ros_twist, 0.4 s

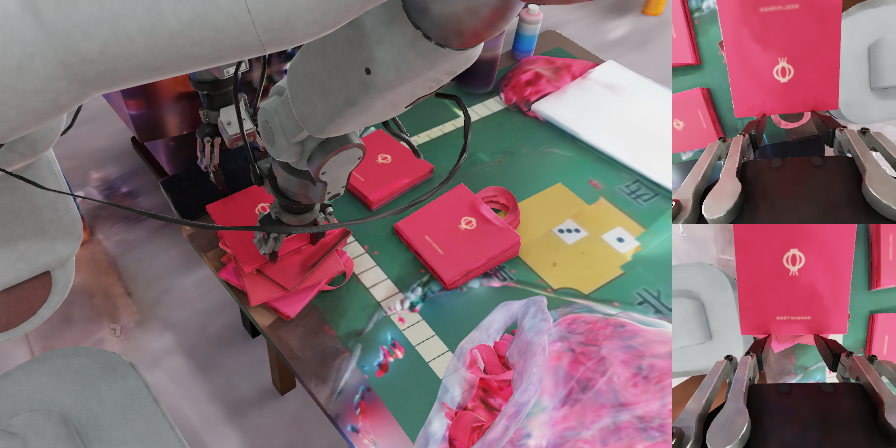R 308 -71 111, 7 24 -97, 99 -10 5, 62. L 321 85 110, 3 -18 -98, -99 10 -5, 61. Camera 20 -568 778, 40 55 -73, 81 -59 0

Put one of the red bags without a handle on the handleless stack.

right_twist: {linear: {x: 0.197, y: 0.050, z: -0.002}, angular: {x: 0.04, y: 0.07, z: 0.12}}
right_gripper: {position: 0.061}
left_twist: {linear: {x: 0.180, y: 0.053, z: -0.003}, angular: {x: 0.06, y: 0.06, z: 0.13}}
left_gripper: {position: 0.061}
